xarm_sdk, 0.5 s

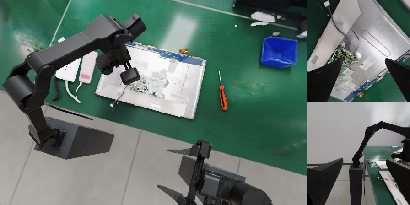R 40 -89 279, 1 100 3, 100 -1 -1, 85. L 340 146 99, 3 -4 -100, 76 65 -1, 86. Camera 89 -39 781, 21 6 -98, 28 -96 0
right.set_servo_cartesian([39.5, -89.1, 279.0, -18.3, -88.4, -72.4])
right.set_gripper_position(844)
left.set_servo_cartesian([340.3, 146.4, 98.8, -179.7, 2.7, 130.7])
left.set_gripper_position(848)

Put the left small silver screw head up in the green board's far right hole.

finish()
